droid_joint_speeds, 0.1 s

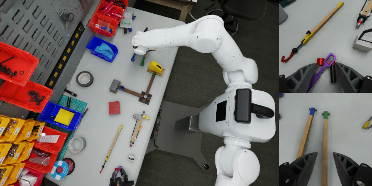R joints 39 -82 -91 -74 -121 -16 -60, 480 -402 57, -6 -48 -88, -100 10 1, 31. L joints -19 -18 43 -62 -56 -9 -65, 476 408 16, 35 -52 -78, -89 -43 -11, 40. Camera 406 179 966, 6 -26 -96, -98 -22 0

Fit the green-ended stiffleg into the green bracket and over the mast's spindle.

[-0.08, 0.03, -0.01, 0.02, 0.00, -0.01, 0.07, 0.61, 0.00, 0.00, 0.00, 0.00, 0.00, 0.00, 0.00, 0.64]
